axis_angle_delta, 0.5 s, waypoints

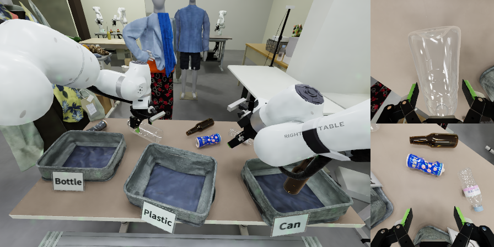R 480 -217 132, 50 21 -84, 59 -79 15, 88. L 646 218 55, 3 5 -100, -83 55 0, 88. Camera -37 5 575, 82 -1 -58, 1 -100 3

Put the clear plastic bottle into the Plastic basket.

left position: 0.1 -0.1 -2.5; rotation: -1.00 -0.08 0.00 0.4; gripper: 4.8
